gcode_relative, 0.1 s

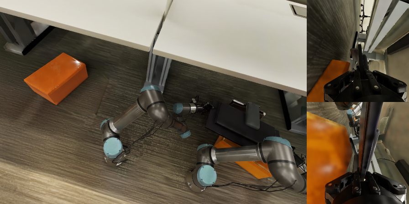R 347 -781 255, 73 67 -11, 18 -4 98, 16. L 493 -313 252, 37 -92 -10, 18 -4 98, 17. Camera -299 102 1289, 56 4 -83, 25 -96 12

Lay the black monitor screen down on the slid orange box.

T1 G91 G1 X-1.4 Y-2.7 Z-0.9 A-0.1 B-0.2 C0.0 S0.0
T2 G91 G1 X-0.3 Y-3.0 Z-0.5 A-0.1 B-0.2 C-0.1 S0.0
